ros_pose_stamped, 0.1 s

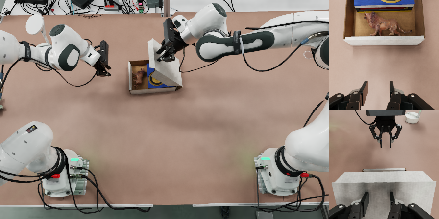R 489 48 227, -5 69 -72, 100 7 0, 40. L 483 336 97, 2 -31 -95, -100 -7 0, 40. Camera -91 14 1037, 34 1 -94, 0 -100 -1
right_pose: {position: {x: 0.4886, y: 0.0477, z: 0.2275}, orientation: {x: -0.632, y: -0.679, z: -0.254, w: 0.272}}
right_gripper: {position: 0.0399}
left_pose: {position: {x: 0.4832, y: 0.3355, z: 0.0973}, orientation: {x: 0.723, y: -0.673, z: 0.114, w: 0.107}}
left_gripper: {position: 0.0404}

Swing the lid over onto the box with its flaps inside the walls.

right_pose: {position: {x: 0.4949, y: 0.0813, z: 0.2082}, orientation: {x: -0.630, y: -0.679, z: -0.257, w: 0.275}}
left_pose: {position: {x: 0.4833, y: 0.3356, z: 0.0973}, orientation: {x: 0.723, y: -0.673, z: 0.114, w: 0.107}}
left_gripper: {position: 0.0396}
